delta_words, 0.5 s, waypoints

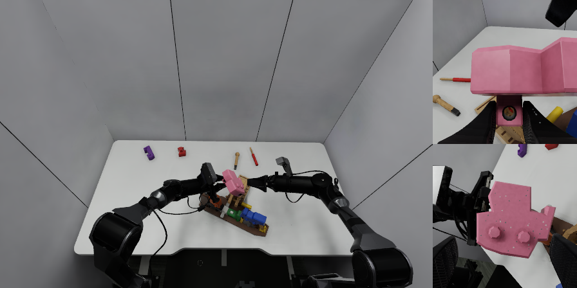R 156 700 403, -86 41 29, 50 73 46, 78. L 52 769 441, 84 39 38, 37 11 -92, 20. Camera 970, 2 77 63, 100 -2 0

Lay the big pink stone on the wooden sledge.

R left 1 tipaway 0 open 1 L right 14 up 2 near 26 tipnear 1 cw 6 tipright 2 close 20
